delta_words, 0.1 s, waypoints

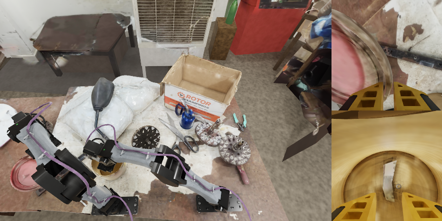R -270 860 259, -27 96 9, 31 0 95, 25. L -487 723 247, -27 96 -13, 50 25 83, 8. Camera 899, 1 83 56, 100 -1 0

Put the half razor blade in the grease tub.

R left 3 up 30 away 1 tipaway 0 close 1 L right 0 cw 1 close 8
